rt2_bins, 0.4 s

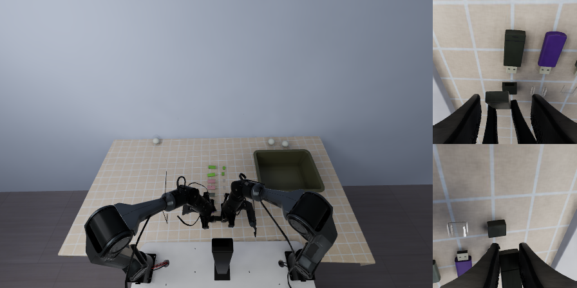R 168 -20 44, -21 29 -93, -98 -8 20, 19. L 172 29 68, -5 -37 -93, 100 0 -6, 41. Camera -70 9 866, 62 0 -78, -1 -100 -1

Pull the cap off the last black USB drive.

0 128 128 128 128 128 128 255 129 127 129 128 127 129 148
